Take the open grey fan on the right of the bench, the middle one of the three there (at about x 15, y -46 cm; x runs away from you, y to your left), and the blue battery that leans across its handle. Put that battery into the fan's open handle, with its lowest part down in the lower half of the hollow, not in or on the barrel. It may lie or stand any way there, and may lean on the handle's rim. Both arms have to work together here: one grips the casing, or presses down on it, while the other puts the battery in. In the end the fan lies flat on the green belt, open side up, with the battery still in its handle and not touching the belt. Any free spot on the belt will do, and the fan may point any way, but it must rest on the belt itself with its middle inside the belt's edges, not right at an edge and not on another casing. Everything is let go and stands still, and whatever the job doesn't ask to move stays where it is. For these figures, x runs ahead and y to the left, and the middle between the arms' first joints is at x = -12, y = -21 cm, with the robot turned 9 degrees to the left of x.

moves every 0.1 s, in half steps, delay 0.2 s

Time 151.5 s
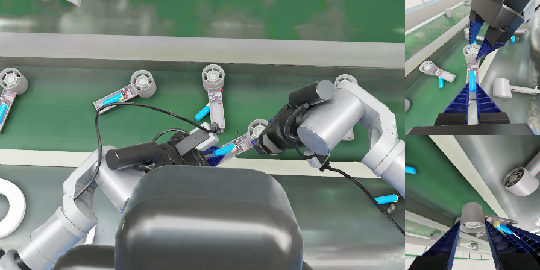C569 R527763349473594521437500422055e594690283 L506762339569560540550501413016e413723264

L498502500500498500510
hold
hold
hold
hold
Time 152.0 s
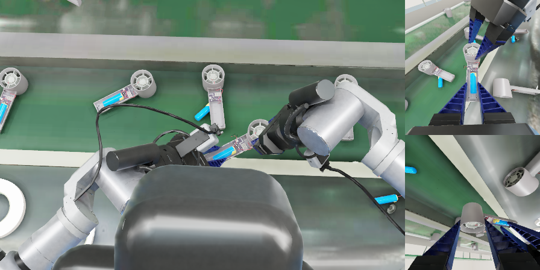C569 R528763349473594521437500422055e594690284 L507763339569560540550501413028e413723264

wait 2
R503502506 L492490497
R507502511 L485478493
R519504528502500498490 L477466490
R530506544504500496490 L475458484
R541510559503502494490 L468454483
R548512564503502494490 L464452481
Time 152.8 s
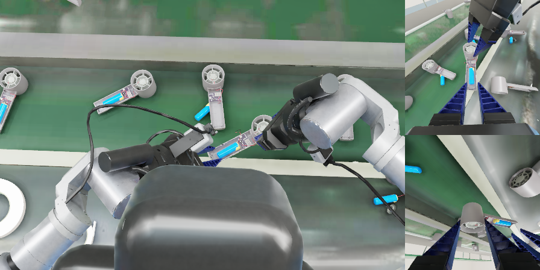C569 R532764355475594522437502422055e592690285 L502757336569560540550500413028e409722262

R548522564503502494490 L462452479
R545530560503502494490 L460450477
R539540551501502494490 L464456481
R538544545501502494490 L469462485
R527548530 L483480489
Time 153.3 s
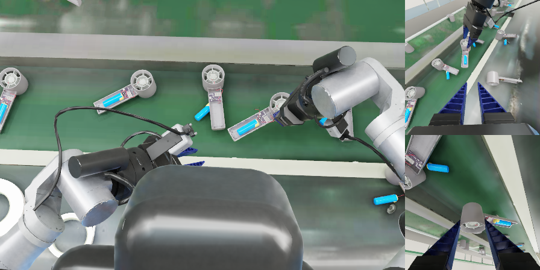C569 R543770371481595526437508422055e586690291 L493745331569560540550500413028e401718260

R518550519 L494494499
R507546507
R502540502
R500530498e486520495
R500522496e490516495
